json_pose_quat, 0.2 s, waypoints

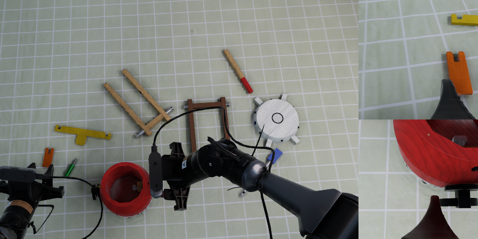R 240 71 80, 0 50 -87, 100 4 2, 47. L 297 357 36, 81 -11 -58, -14 -99 0, 37. Camera -5 42 1074, 37 -2 -93, -4 -100 0
{"right": {"position": [0.240, 0.071, 0.080], "rotation": [0.180, -0.668, -0.697, -0.186], "gripper": 0.047}, "left": {"position": [0.297, 0.357, 0.036], "rotation": [0.032, 0.887, -0.059, 0.457], "gripper": 0.037}}

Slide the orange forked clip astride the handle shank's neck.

{"left": {"position": [0.298, 0.357, 0.037], "rotation": [0.029, 0.885, -0.057, 0.461], "gripper": 0.038}}
